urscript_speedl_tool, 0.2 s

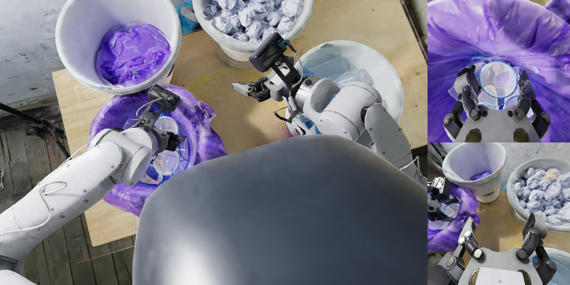R 80 654 273, -68 47 56, 65 4 76, 109. L -122 792 154, 22 90 39, 88 0 -48, 86. Camera 957, 0 99 15, 100 0 0

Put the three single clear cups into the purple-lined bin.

speedl(in_tool([0.000, 0.000, 0.000, 0.00, 0.00, 0.00]), a=5) # right
rq_move(23) # right
speedl(in_tool([0.020, -0.003, -0.084, 0.00, 0.00, 0.00]), a=5) # left
rq_move(69) # left
